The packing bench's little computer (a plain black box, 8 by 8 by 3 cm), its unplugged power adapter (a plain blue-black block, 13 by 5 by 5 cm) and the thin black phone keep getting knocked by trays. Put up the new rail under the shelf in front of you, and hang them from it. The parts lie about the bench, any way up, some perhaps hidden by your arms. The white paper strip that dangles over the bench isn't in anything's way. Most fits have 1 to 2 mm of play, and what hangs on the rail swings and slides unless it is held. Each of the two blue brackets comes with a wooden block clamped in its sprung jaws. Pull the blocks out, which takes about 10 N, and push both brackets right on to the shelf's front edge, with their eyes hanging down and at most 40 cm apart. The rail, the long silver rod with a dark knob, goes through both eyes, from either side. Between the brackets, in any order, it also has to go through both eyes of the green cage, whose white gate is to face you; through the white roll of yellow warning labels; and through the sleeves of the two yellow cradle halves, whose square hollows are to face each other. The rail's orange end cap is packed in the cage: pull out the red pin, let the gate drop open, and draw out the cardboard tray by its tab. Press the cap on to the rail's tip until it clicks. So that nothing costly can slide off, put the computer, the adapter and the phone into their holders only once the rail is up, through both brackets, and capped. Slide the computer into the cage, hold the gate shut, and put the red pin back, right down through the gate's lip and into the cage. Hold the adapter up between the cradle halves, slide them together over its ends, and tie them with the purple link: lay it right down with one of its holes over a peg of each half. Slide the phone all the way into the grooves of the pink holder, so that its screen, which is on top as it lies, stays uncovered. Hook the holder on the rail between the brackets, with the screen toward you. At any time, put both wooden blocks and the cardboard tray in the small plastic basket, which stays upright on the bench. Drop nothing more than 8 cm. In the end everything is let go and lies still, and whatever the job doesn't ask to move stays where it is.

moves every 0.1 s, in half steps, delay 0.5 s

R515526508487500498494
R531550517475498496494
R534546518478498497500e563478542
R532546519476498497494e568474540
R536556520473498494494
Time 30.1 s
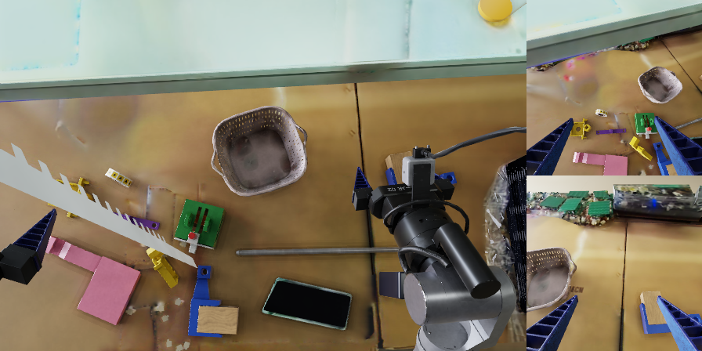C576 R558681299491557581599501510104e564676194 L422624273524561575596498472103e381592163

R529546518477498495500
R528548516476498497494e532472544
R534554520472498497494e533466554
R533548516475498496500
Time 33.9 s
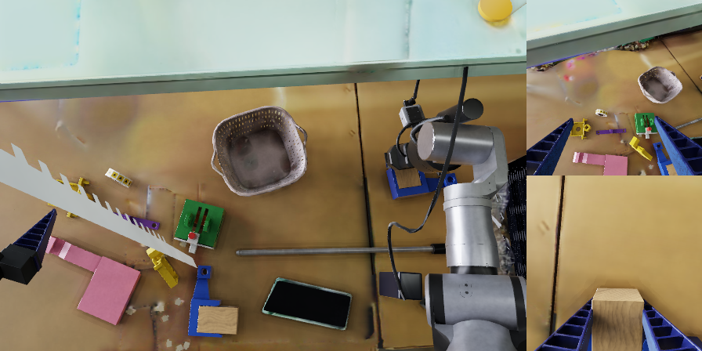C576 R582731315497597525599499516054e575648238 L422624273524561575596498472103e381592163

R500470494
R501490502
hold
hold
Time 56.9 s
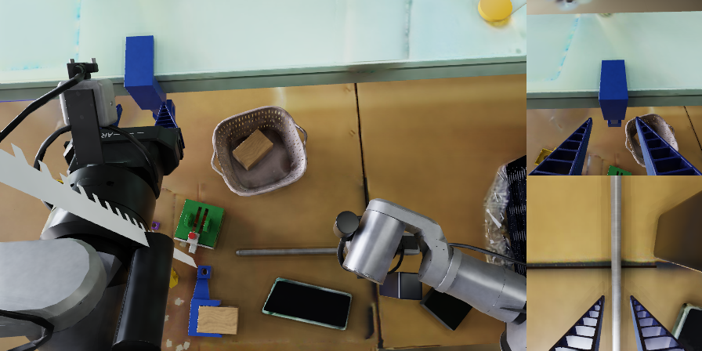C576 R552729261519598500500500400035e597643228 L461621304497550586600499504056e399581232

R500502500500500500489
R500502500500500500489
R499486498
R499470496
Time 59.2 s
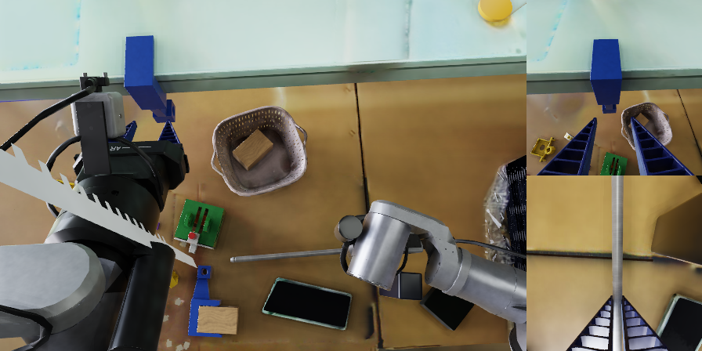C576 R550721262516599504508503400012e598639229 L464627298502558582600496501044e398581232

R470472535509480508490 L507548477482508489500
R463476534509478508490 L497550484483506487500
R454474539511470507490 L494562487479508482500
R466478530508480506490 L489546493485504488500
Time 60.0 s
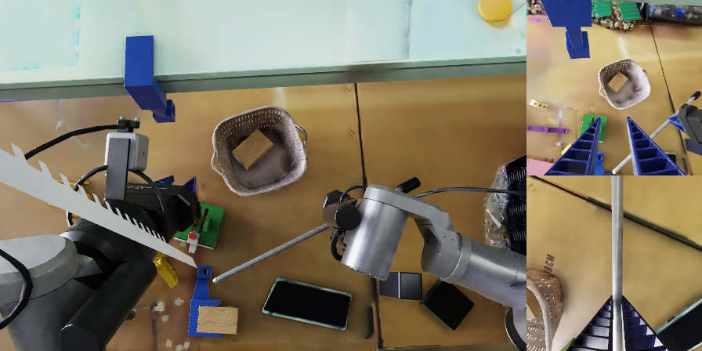C576 R535711276501598520543518412012e596635234 L470648284525576560597478488035e390589226

R448484528511472507490 L480556515484504476500
R460486520508480504490 L475546513486498484500
R460488520508478504490 L480544522488494483500e494534500
R445488525510468505490 L490554527485498473500e495550510
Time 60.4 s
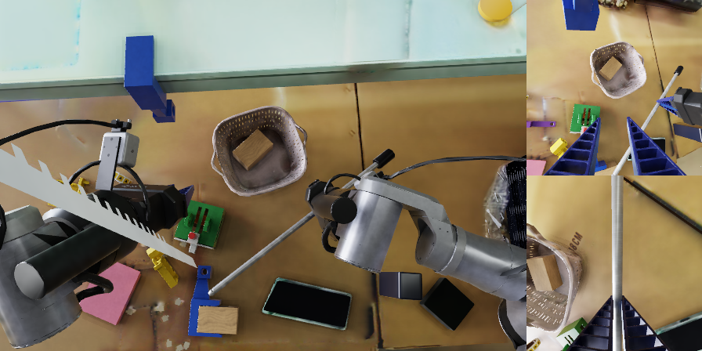C576 R527707282493596526557525422012e593634236 L467659284536579549593465488035e385592220

R433486527513466506490e470514512 L491560541484490470500
R435488526513466506490e470516510 L497554549486486471500
R437486525511466509490 L504550549488486470500
R439484525513466506490 L504550551488486470500
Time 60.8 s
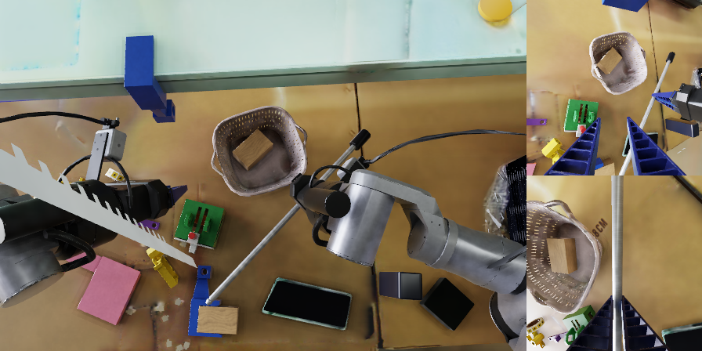C576 R519704285486595529566531432012e591634238 L464667286546579542588454491035e383594217

R440484522513466506490 L498530532494490483500
R440486516513464506490 L494510513499496496500
R448486515513466506490 L499496504
R449486513512466504490
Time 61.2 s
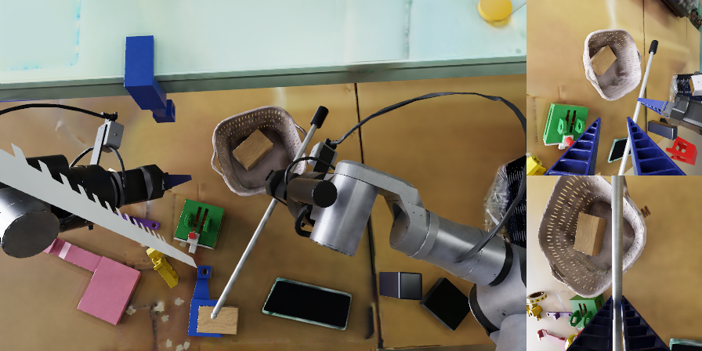C576 R506702290473591531581539457012e584636241 L464679293562570535574433501035e383607221

R453486511512466504490
R454484507513466506490
R460484505512466504490e478508503
R461484503512466504490e476508504
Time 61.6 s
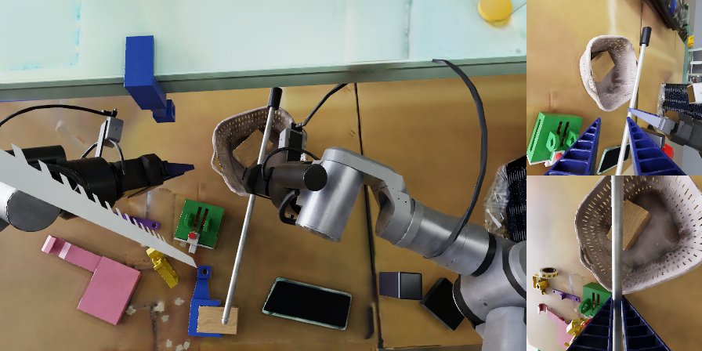C576 R493699294460587530588546484012e579635244 L465684298567565536567426507035e384615223

R476488504506482504490
R480490504508484504490
R475488502510478505490
R473486501508480504490
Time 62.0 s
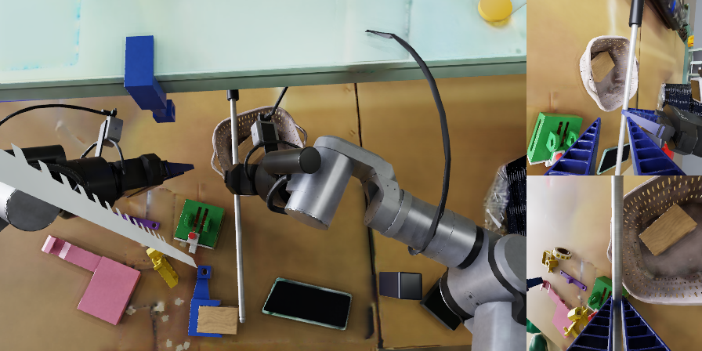C576 R484697295450583526587548512012e574635246 L465684298567565536567426507035e385615223

R485490505505490503490
R487490504503492503490
R486490503503488503490
R484490503505490503490
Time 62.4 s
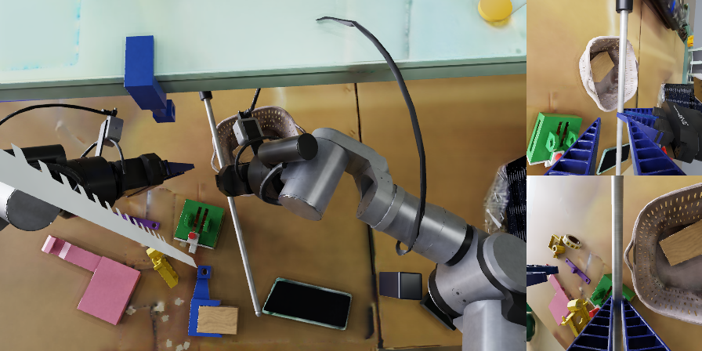C576 R479696295444580521582549531012e571636247 L465684299567565536567426507035e385615223

R486490503505492503490
R486492503505490503490
R486490503503490503490
R486490503503492503490
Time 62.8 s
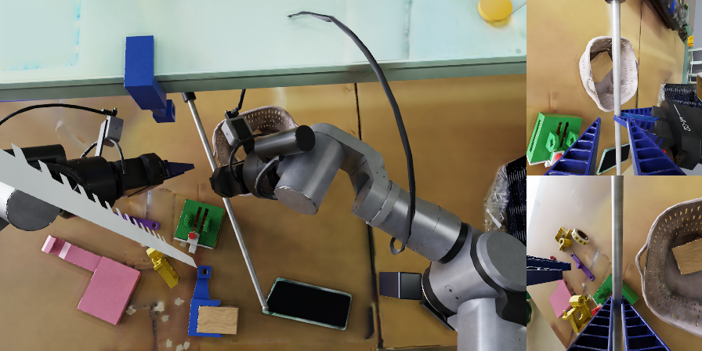C576 R476695295442579518578549539012e569636247 L465684299567565536567426507035e385615223

R491492503
R494494502
R496494501
R496494501
